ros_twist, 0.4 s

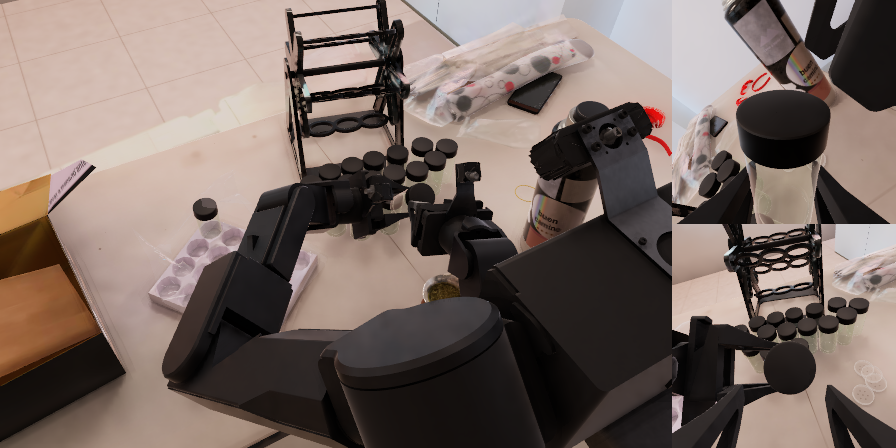R 342 -61 241, 92 -17 -37, -25 -95 -18, 56. L 405 -66 188, -19 -95 -23, -79 29 -54, 37. Camera -118 344 897, 58 -30 -76, -47 -88 0

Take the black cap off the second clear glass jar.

right_twist: {linear: {x: 0.002, y: 0.001, z: 0.004}, angular: {x: -0.01, y: -0.01, z: 0.01}}
right_gripper: {position: 0.057}
left_twist: {linear: {x: 0.000, y: -0.001, z: -0.002}, angular: {x: 0.00, y: 0.01, z: 0.00}}
left_gripper: {position: 0.000}
